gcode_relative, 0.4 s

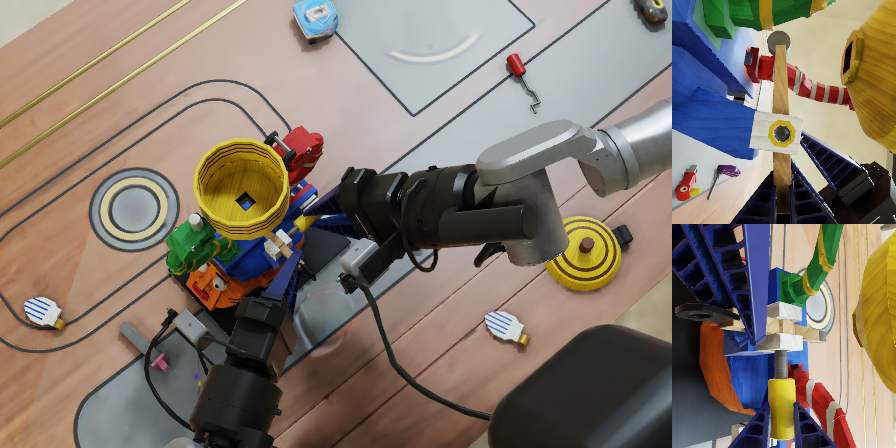R 465 -43 133, 57 56 -61, 70 6 71, 16. L 439 5 131, 57 -82 -8, 17 2 99, 10. Camera 142 183 1201, 26 -21 -94, -63 -78 0

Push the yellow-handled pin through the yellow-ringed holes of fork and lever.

T1 G91 G1 X-0.6 Y5.6 Z1.5 A-0.2 B6.7 C-0.2 S0.0
T2 G91 G1 X0.0 Y0.0 Z0.0 A0.0 B0.0 C0.0 S0.0
